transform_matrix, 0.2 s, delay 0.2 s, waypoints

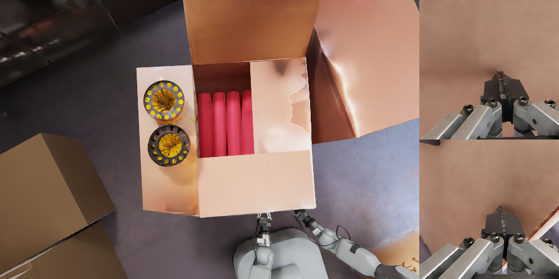R 384 -112 401, 83 42 -38, 54 -78 32, 0. L 401 13 414, 86 -34 -37, -18 -90 41, 0. Camera 723 268 1794, 8 -2 -100, -24 -97 0
right matrix: 0.156 0.543 0.825 0.384 0.467 -0.777 0.423 -0.112 0.870 0.319 -0.375 0.401; gripper: 0.000
left matrix: 0.471 -0.176 0.865 0.401 0.288 -0.896 -0.339 0.013 0.834 0.409 -0.371 0.414; gripper: 0.000

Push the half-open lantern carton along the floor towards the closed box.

right matrix: 0.159 0.535 0.830 0.380 0.461 -0.783 0.417 -0.109 0.873 0.316 -0.371 0.399
left matrix: 0.477 -0.171 0.862 0.399 0.285 -0.898 -0.336 0.018 0.831 0.406 -0.379 0.404
